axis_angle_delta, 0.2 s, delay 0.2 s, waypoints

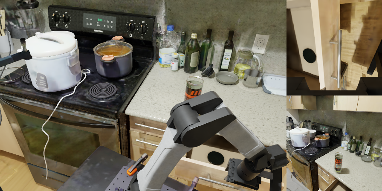R 292 -214 463, 40 9 -91, -90 -15 -40, 30. Camera -316 -201 1189, 71 40 -58, 49 -87 0

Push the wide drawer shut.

position: 0.4 0.0 -2.3; rotation: 0.69 -0.54 -0.48 0.6; gripper: 3.1
